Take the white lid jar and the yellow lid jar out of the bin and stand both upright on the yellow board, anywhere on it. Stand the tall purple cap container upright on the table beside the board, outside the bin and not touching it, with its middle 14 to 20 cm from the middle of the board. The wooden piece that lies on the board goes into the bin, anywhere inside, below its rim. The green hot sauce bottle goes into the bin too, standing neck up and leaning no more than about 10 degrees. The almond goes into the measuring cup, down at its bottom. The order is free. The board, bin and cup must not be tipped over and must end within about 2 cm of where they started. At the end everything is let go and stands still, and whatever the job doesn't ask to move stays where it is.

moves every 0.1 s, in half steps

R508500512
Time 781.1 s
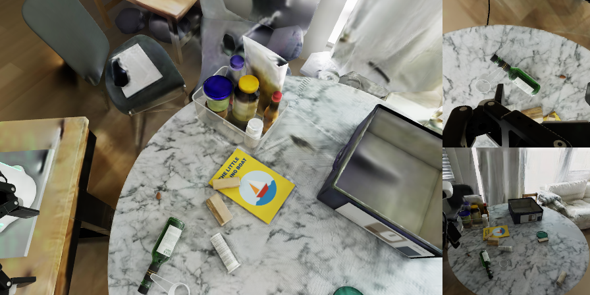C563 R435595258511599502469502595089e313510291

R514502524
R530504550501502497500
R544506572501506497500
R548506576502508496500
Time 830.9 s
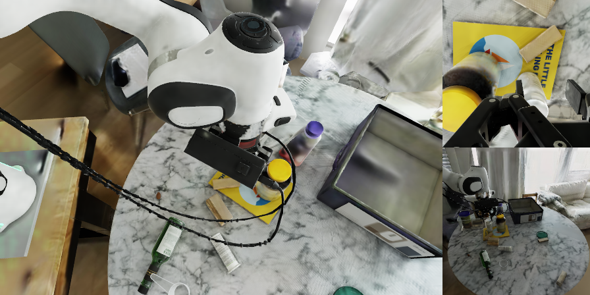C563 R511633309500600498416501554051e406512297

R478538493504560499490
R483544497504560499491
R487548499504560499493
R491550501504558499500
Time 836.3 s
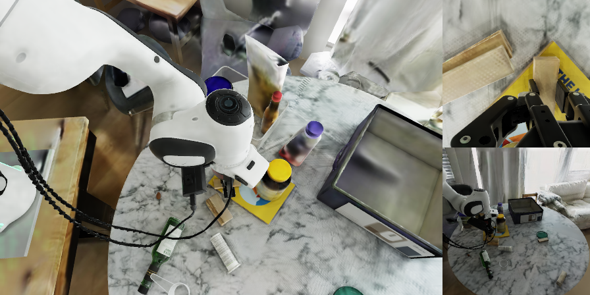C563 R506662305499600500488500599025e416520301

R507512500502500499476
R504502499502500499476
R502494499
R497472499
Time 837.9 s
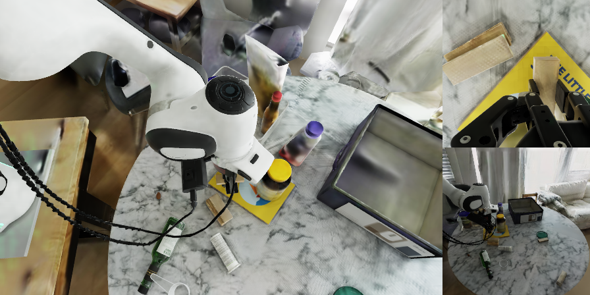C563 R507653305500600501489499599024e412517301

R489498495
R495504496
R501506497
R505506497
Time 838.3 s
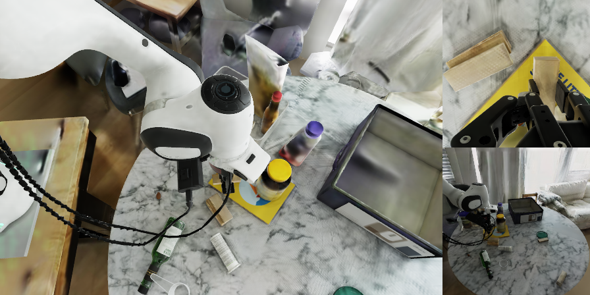C563 R505653305500600501489499599024e411516300

R508504497
R508504497
R509504499
R509504499
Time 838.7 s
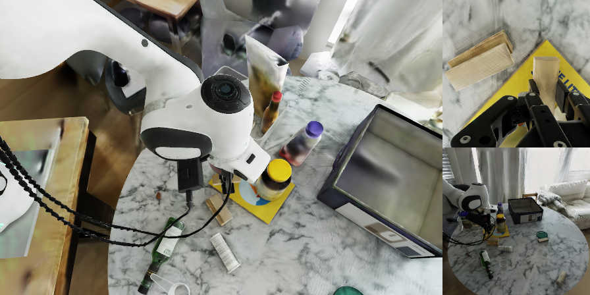C563 R505653304500600500488500599024e411516300

R507504500
R507504500
R507504500
R502494503
R496484505
R479454515500500500490
R461426522
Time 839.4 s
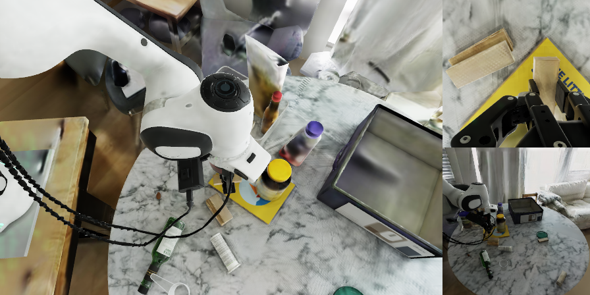C563 R505652305501600500488500599024e409515300

R443392537501498502490
R425370549
R432372566501496504490
R445382579
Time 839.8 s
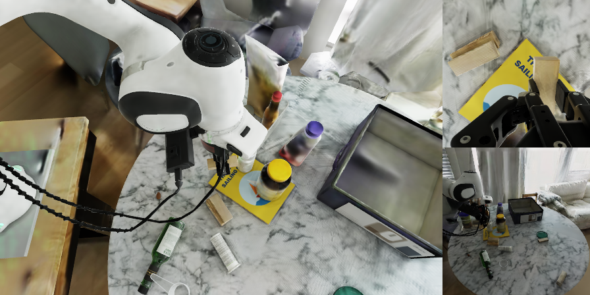C563 R501636311502600500486500599024e400508301

R472420587
R497454587501498504490
R516480579
R533496577499498506490
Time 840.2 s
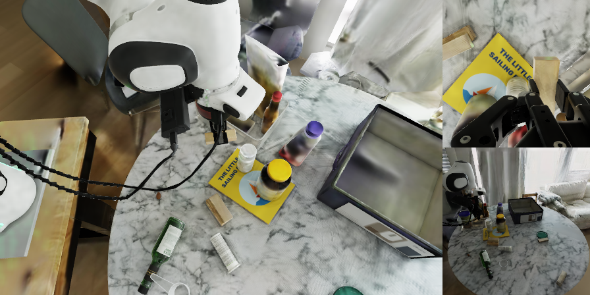C563 R501627323503600501485500599024e396506303

R548506576497498507490
R556514578497498507490
R561522582500498507490
R562526583500498507490
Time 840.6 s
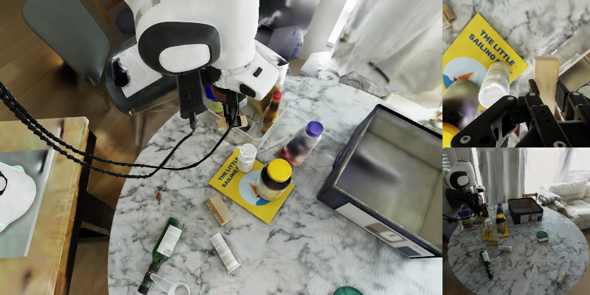C563 R509628334503600501484500599024e402510307

R563528581500498507490
R558542577499498506490
R554554575497498507490
R543554563497498507490
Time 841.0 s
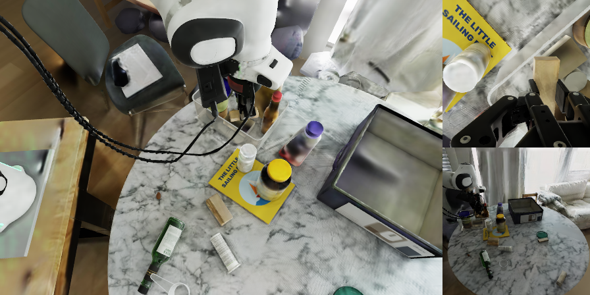C563 R517634344503600501482500598024e411518311

R530568547497500507490
R521574534499500506490
R514574524
R512552518
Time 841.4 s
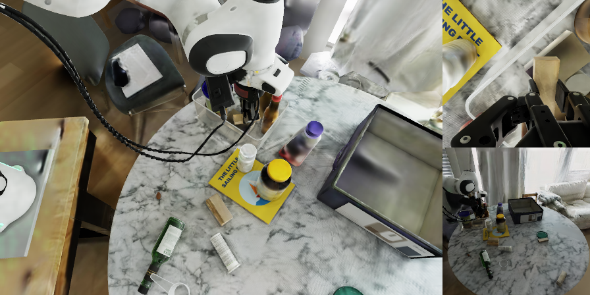C563 R520645347500600500482500598024e417525314

R510544518
R509536516
R507534517
R506532515
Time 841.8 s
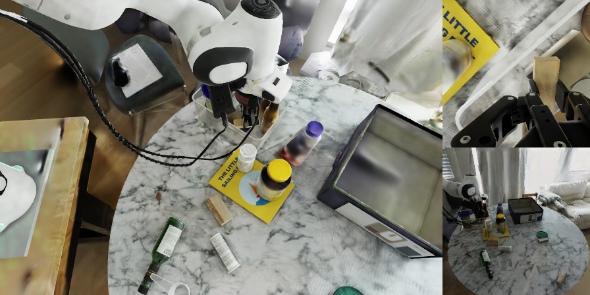C563 R520651347500600500482500598024e419528315

R506530515
R504526517
R503518515
R503516515
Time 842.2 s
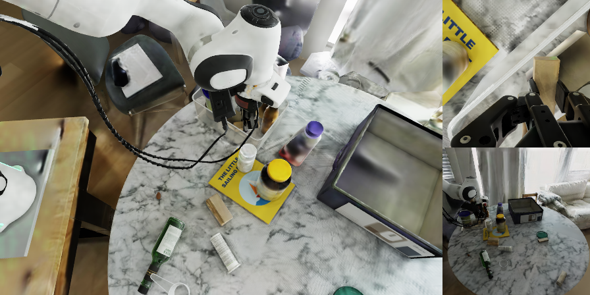C563 R520654347500600500482500598024e421530315

R503516515
R503518515
R503516515
R503512515
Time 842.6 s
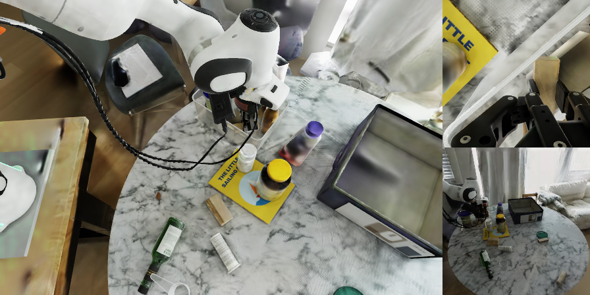C563 R520656347500600500482500598024e421531315

R503508515
R503504515
R503504515
R502504511
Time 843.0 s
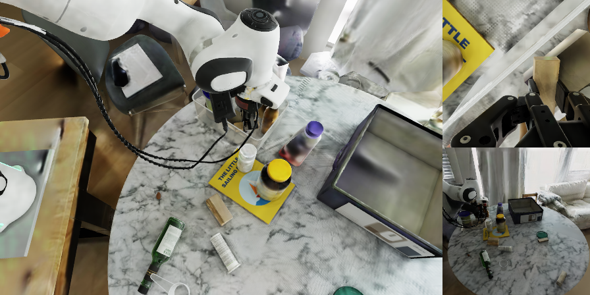C563 R521656349501600500482500598024e422531316

R500504507
R498504501
hold
hold
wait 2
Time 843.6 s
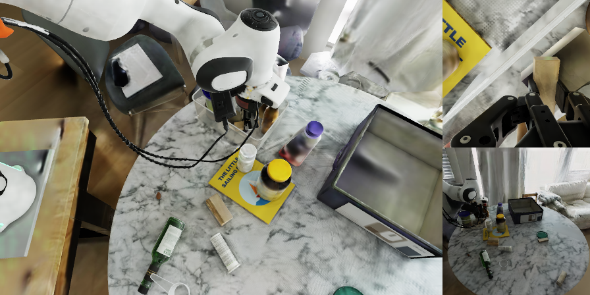C563 R521657349501600500482500598024e422532316

R497502499501500502514
R497502499501500502509
R497502499501500502509
hold
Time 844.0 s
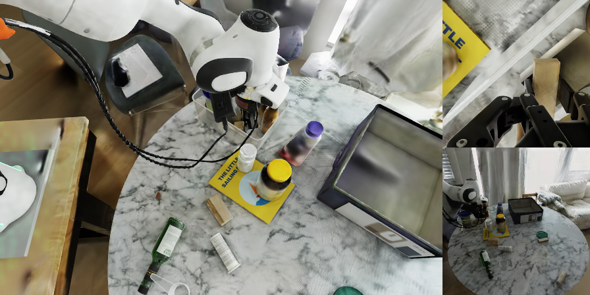C563 R521657349500600500482500598033e422532316

R499484498
R501472497
R499436498
R498402497
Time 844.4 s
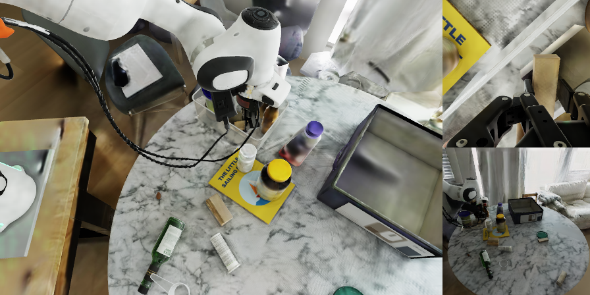C563 R522655350501600500482500598033e421531316

R487372492499496503500
R477356487499494503500
R455378470499482503500
R438408455499470503500
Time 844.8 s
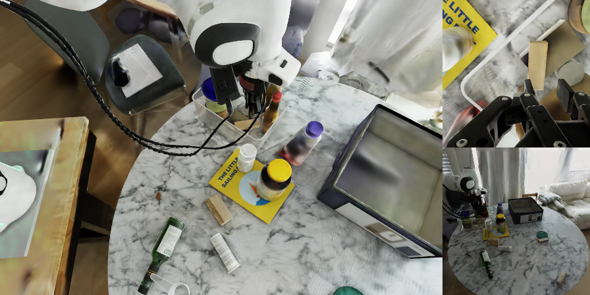C563 R522638349502600500479500598033e416524314

R415448437499460503500
R399474426499452503500
R410484436499460503500
R411486437500458500500
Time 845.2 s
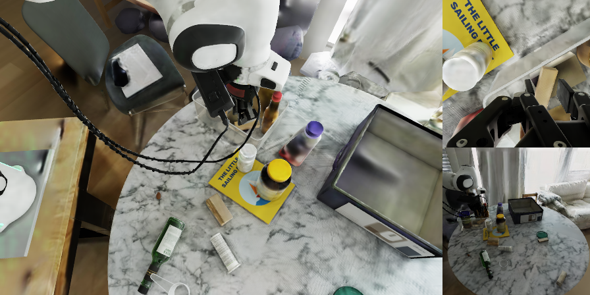C563 R513635340498600500462500593033e410517309

R409484439501454497500
R422482449501460497500
R417484443501458494500
R415484440501454494500
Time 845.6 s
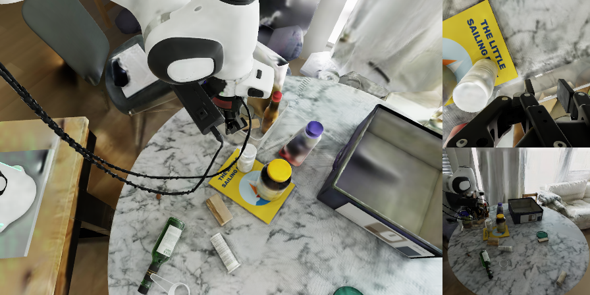C563 R504636333498600500446499584033e404512306

R425486447501460494500
R420490443502458496500
R418494440502452496500
R430494451502460496500
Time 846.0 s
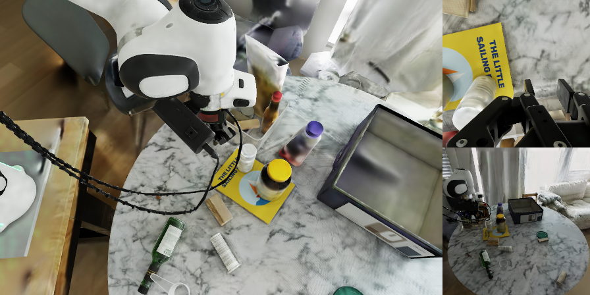C563 R495637325497600499430499571033e398507303

R426502449502460496500
R423510448504456495500
R435508458504462495500
R431514455504460495500
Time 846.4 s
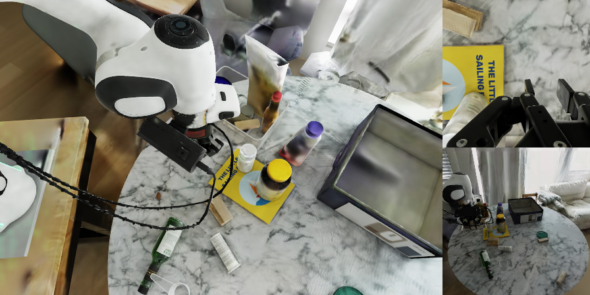C563 R487641318497600498418499557033e394505300

R429520454504456495500
R438514463504462495500
R435520458504462495500
R432524454505458494500
